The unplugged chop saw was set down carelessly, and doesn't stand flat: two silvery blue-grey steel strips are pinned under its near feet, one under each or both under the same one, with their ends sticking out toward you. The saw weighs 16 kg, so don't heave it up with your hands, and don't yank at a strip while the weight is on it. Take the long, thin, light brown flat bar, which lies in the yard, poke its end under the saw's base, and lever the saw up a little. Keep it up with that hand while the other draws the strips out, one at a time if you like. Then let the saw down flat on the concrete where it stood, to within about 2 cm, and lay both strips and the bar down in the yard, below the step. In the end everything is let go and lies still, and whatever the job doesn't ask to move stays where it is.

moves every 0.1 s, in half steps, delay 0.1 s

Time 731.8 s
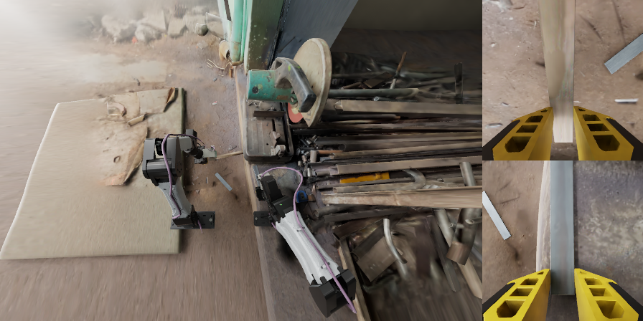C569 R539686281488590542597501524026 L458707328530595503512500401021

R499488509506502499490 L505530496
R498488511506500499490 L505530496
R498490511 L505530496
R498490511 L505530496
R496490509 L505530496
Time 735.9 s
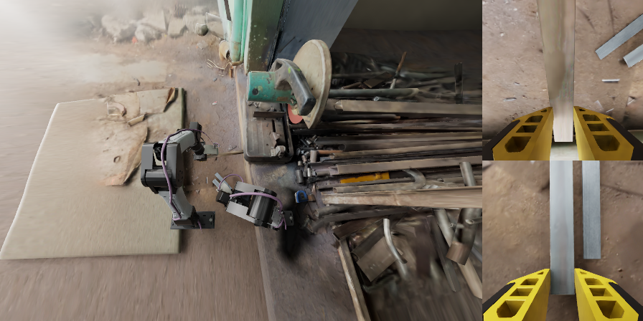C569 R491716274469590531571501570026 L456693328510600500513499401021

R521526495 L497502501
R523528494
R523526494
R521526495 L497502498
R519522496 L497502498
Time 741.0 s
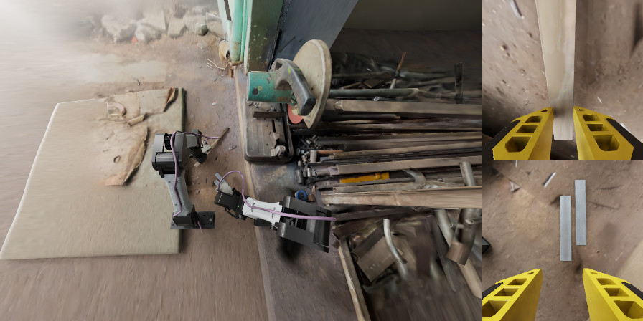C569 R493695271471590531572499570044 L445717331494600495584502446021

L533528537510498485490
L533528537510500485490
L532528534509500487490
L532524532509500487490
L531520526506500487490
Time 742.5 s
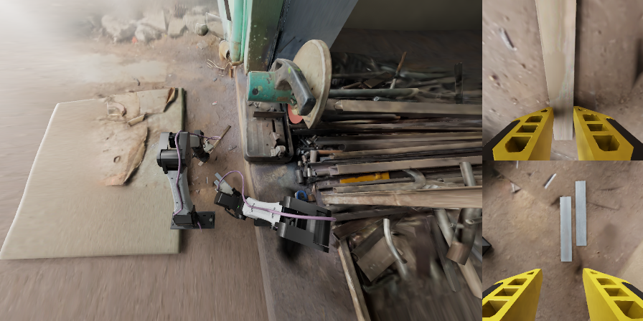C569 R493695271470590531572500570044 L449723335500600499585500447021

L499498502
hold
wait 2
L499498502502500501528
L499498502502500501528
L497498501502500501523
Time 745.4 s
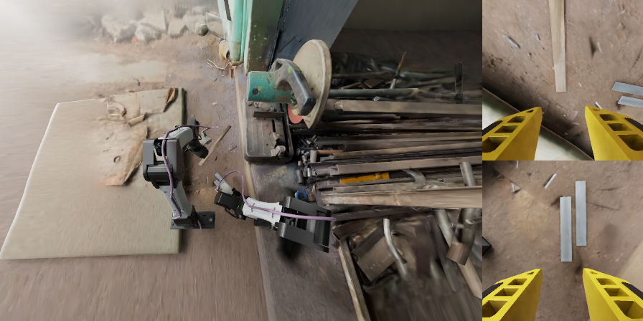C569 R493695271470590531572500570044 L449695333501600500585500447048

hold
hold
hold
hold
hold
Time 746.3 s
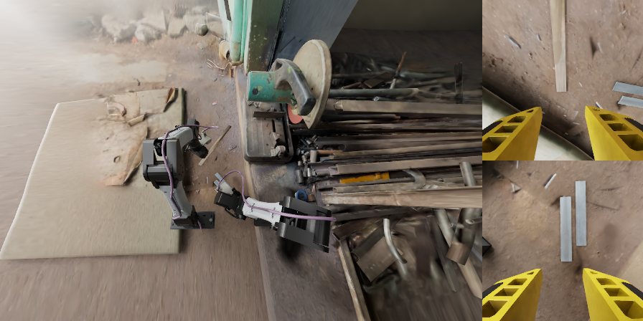C569 R493695271470590531572500570044 L449695333500600501585500447048

done
